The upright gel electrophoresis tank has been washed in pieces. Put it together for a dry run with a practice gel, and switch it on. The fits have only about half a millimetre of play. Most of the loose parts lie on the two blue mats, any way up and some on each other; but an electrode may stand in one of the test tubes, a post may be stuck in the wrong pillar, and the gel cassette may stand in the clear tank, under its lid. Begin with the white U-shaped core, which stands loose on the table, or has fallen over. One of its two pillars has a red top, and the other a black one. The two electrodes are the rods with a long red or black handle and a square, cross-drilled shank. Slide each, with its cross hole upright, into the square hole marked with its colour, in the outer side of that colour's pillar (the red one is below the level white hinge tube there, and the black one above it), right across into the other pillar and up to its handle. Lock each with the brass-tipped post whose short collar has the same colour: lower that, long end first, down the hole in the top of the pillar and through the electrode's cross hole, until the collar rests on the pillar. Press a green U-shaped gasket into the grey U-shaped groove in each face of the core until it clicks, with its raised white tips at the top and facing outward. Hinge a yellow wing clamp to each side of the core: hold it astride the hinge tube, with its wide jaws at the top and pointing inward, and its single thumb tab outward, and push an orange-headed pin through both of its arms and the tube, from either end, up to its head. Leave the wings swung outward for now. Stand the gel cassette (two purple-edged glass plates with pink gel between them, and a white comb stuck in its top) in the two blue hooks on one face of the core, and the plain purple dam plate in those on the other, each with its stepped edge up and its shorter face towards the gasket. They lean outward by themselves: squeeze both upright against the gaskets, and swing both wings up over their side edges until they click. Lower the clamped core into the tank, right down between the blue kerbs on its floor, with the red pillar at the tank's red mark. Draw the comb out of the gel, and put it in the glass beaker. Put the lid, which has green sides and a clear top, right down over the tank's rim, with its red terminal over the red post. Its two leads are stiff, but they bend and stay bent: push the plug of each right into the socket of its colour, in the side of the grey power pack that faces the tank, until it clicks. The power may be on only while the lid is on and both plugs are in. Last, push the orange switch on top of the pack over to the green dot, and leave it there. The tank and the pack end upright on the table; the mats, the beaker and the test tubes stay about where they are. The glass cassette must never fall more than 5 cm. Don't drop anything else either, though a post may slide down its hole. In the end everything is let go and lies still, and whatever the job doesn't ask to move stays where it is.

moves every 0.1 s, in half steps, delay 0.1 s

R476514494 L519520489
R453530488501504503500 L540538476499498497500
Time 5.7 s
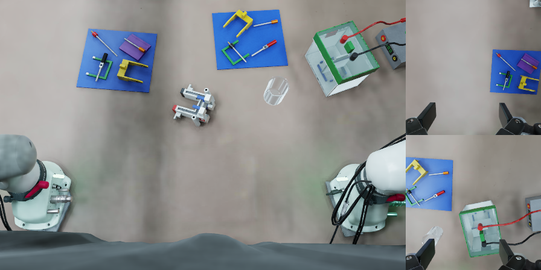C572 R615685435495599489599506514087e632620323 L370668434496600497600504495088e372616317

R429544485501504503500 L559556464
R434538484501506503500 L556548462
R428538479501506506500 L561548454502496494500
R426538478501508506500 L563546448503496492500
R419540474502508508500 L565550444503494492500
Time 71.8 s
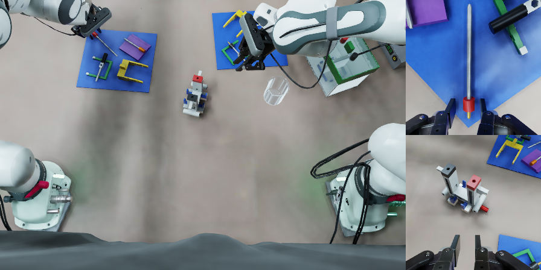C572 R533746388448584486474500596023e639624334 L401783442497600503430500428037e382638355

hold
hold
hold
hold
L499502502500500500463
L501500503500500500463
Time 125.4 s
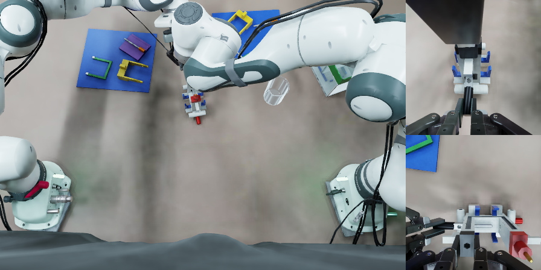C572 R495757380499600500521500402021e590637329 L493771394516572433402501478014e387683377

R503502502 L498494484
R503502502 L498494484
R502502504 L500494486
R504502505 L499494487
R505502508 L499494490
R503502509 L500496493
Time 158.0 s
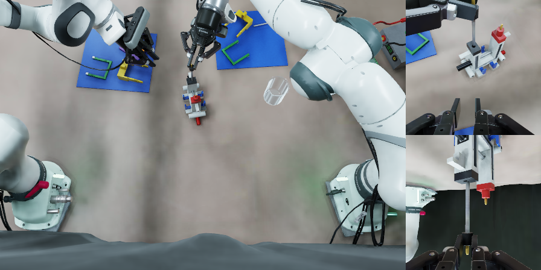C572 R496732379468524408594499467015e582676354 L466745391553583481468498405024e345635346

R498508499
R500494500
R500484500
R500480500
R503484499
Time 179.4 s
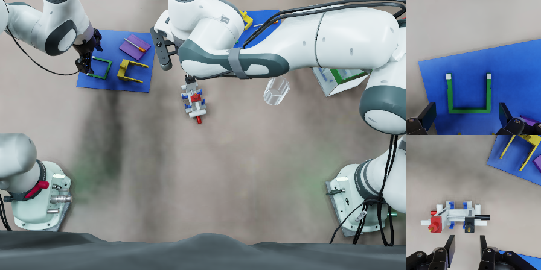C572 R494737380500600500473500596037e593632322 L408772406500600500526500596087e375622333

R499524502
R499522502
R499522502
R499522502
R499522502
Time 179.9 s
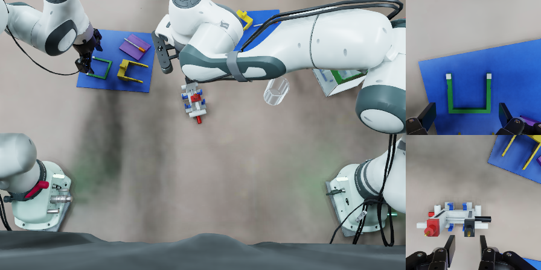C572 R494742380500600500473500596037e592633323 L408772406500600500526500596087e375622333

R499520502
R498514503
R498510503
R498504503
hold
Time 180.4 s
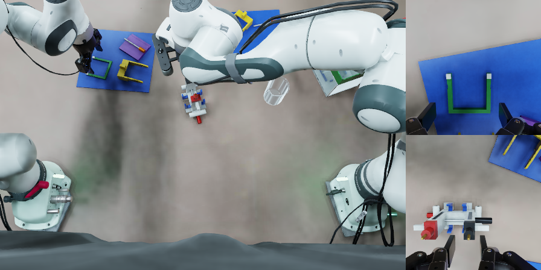C572 R494745380500600500473500596037e591634323 L408772406500600500526500596087e375622333

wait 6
R499518502 L500522500
R497532501 L500540500
R497542501 L497552501502498501500
R500544500 L494556501
R501538498 L494550501
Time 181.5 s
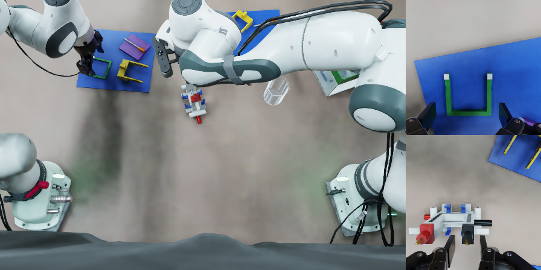C572 R494748381500600500473500596037e590635324 L409776406502600500526499596087e374623336

R501530498 L497540501
R504522498 L498530506501498506500
R504514498 L497520508503498507500
R504514498 L497514508503500507500
R505514496 L496512507503500507500
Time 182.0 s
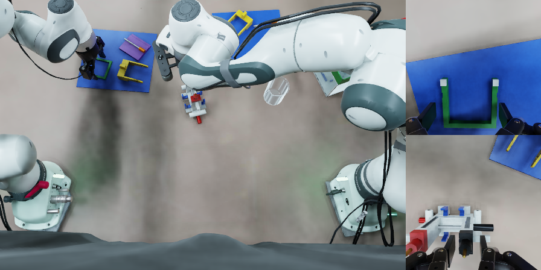C572 R493754381500600500473500596037e588637325 L409783405502600499526500597087e374627342

R505518496 L497510505503500507500
R505516496 L496508507503498507500
R505510496 L496506507504498505500
R505504496 L496504507504500505500
R507500497 L495504504
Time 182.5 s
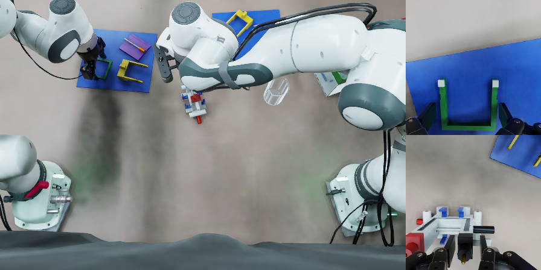C572 R493757381500600500473500596037e587638326 L409784405502600499526500597087e374627343

R505498496 L495504504503500507500
R507498497 L496502502
R507498497
R505498496
R504496498
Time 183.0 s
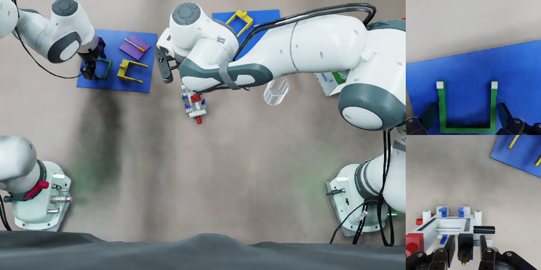C572 R494757381500600500473500596037e587638326 L409784406499600501526500597087e375628343

R504494498
R504494498
R503494499
R503496499
hold
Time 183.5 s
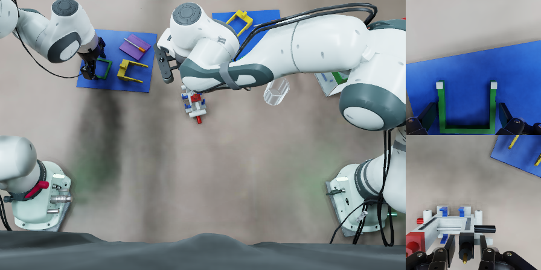C572 R494757381500600500473500596037e587638326 L408784406499600501526499597087e375628344

hold
hold
hold
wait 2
R498502499498500499462 L500500500500500500460
R498500499498500499462 L500500500500500500460
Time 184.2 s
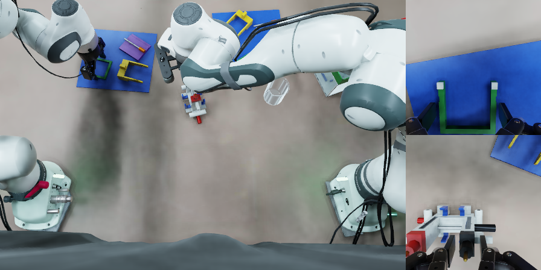C572 R494757381500600500473500596037e587637326 L408784406499600501526500597087e375628343

R498502499498500499463 L500500500500500500460
R498500499498500499477 L500500500498500499460
R498500499498500499479 L500500500498500499460
R498500499498500499479 L500500500499500497460
R498500499498500499479
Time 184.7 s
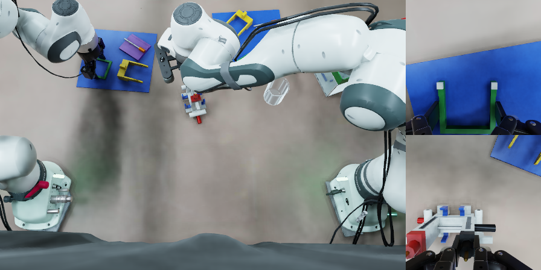C572 R494757381500600500473500596021e587637326 L408784406499600500525500597077e375628343

hold
hold
hold
L504500500
R496502500
R494502501
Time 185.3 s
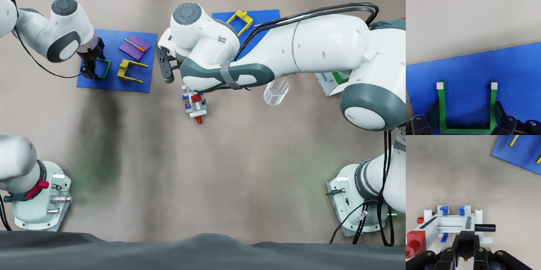C572 R495757380501600500473501596021e587637326 L408784406499600500525500597077e374628344

R494502501
R494502501
R494502501
R494502501
R494502501
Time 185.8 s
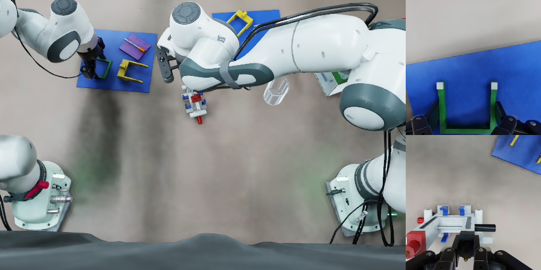C572 R495756380501600499473501596021e587638326 L408784406500600500526500597077e374628344

R497502501
R497502501
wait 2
R497492501
R497482501
R501478503496516500490
R506476506491530499490
R512478508486542496490
R517480511485548493490
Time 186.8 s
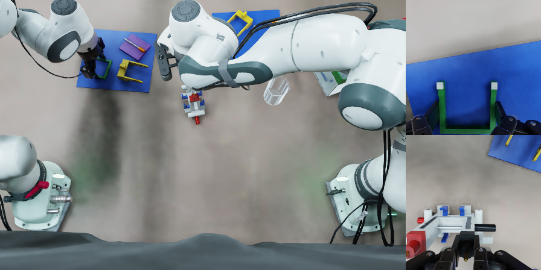C572 R494756381501600497481503598021e587638326 L408784406500600500526500597077e374628344

R517482511484550492490
R517484511484550492490
R515486510482552491490
R517486511481552492490
R516486513479552491490
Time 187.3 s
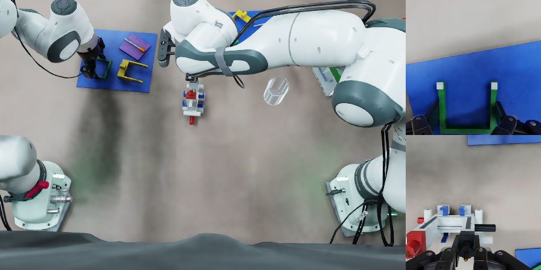C572 R497756382504599487512512598021e586640328 L408784406500600500526500597077e374628344

R516484513480552490490
R517484514480552490490
R518486512480550490490
R517486511480548490490 L499470497
R520488510482546488490 L499440497
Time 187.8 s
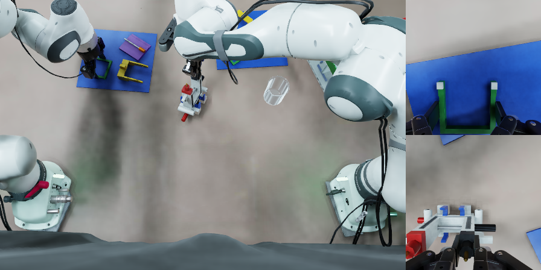C572 R499756384503597475543521588021e585643332 L408784406500600500525500597077e374627343

R516488508483538489490 L497432498
R515488507485534490490 L494408498505504508490
R515490507485534490490 L494392494507506512490
R516490508485534490490 L499384490507508512490
R521490509482538488490 L510382485515518514490
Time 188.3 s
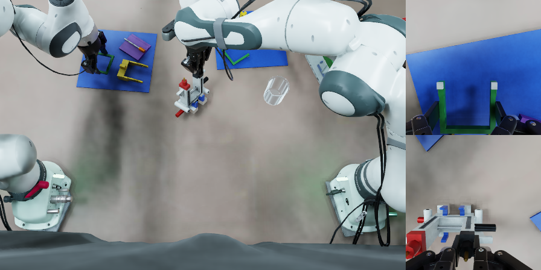C572 R501756386502594467563524574021e584646335 L413775407502600501527499596077e375624337

R524492511478542486490 L514384483523528520490
R521492509483534489490 L504414483520524517490
R521492511482534488490 L514428478522528521490
R522492510480538487490 L526436481525534524490
R524492511476544485490 L546446484530540524490
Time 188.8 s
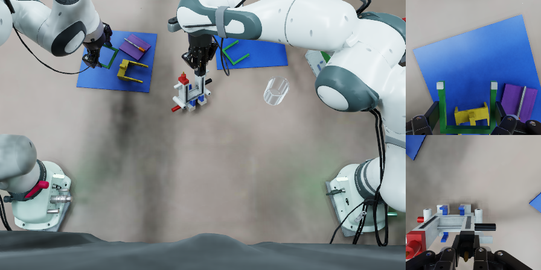C572 R503756387500591458579526555021e584649338 L420760405498599511542491591077e379618322

R526492512475548484490 L564452486534540524490
R527494513473548483490 L572462487537540524490
R527494513471548482490 L576468490538540522490
R526494512471546479490 L578472493536540521490
R526494512471546479490 L580474497537538519490
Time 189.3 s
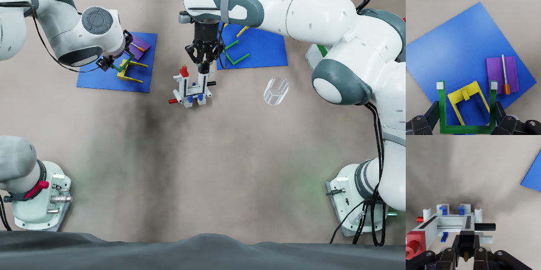C572 R506756389494584447593523527021e585653343 L435755401491595530567483573077e383617317

R523492512471544479490 L584476502536538518490
R523492512470544480490 L588478507536538518490
R521490509476532485490 L564482515526526515490
R521490509476532485490 L569482518527526513490
R521490509473534483490 L574482522531530515490
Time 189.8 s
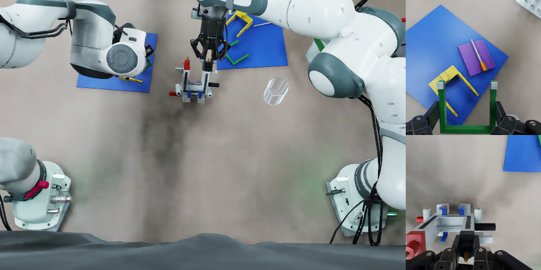C572 R508757391488577437599515500021e586658349 L450754396492588548584480550077e386617317

R522490510470538480490 L587482520535534516490
R523488512466540478490 L602482516537538517490
R520494510474530485490 L610480514538540515490
R513500509482520491490 L612478515537540512490
R509504504489510495490 L611478517537540512490
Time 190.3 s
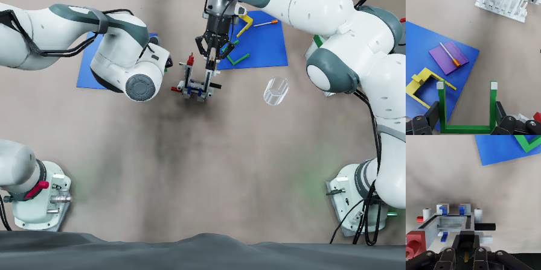C572 R511758393482569429598502478021e587663353 L465753394497578563596484524077e389620323

R507508500493506496490 L611478520538540511490
R507508500495504497490 L612476518538540511490
R508508498495502497490 L615476517538540511490
R508508498 L616476516537540509490
R508508498 L616474516537540509490
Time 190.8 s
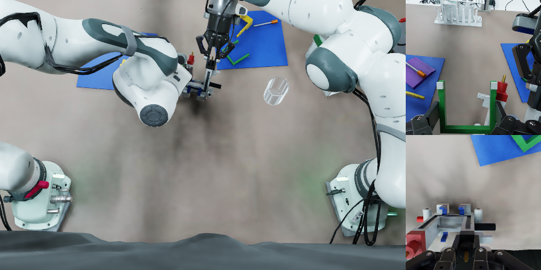C572 R511758393481567428597501476021e587664354 L482752392509566575600493494077e396624330

R508508498 L609470516531534508490
R508508498 L602466519527526506490
R508508498 L584474514521516501490
R508506498 L569482511517508496490
R508506498 L548496507515504495490
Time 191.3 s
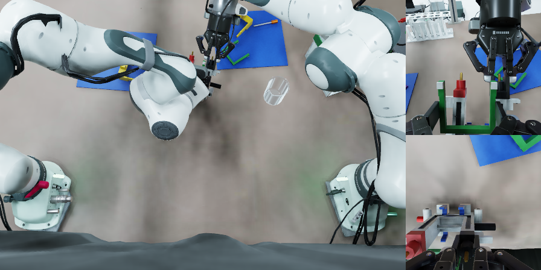C572 R511759393481567428597500475021e587665354 L497752389518558579597501477077e402629335

R507506497 L533502507513504494490
R505504496 L523504508513502494490
R504504498 L521494516512502493490
R504504498 L520488517513500492490
R504504498 L520486517514500490490
